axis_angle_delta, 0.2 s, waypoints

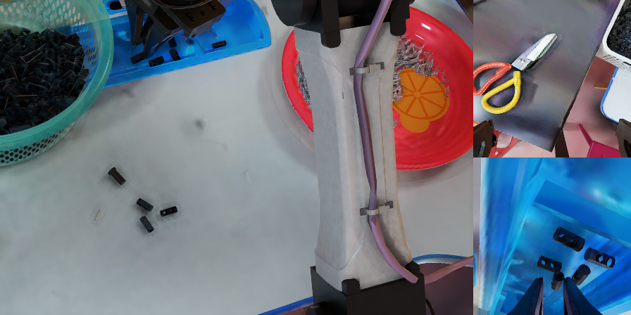R 403 -393 2, 15 27 -95, -99 2 -15, 14. L 270 271 312, 47 0 -88, 1 -100 1, 90. Camera -16 97 765, 27 -49 -83, -74 -66 15

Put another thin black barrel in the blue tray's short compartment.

right position: -2.2 1.4 4.2; rotation: -0.62 0.36 -0.70 3.5; gripper: 1.6
left position: 0.0 0.0 0.0
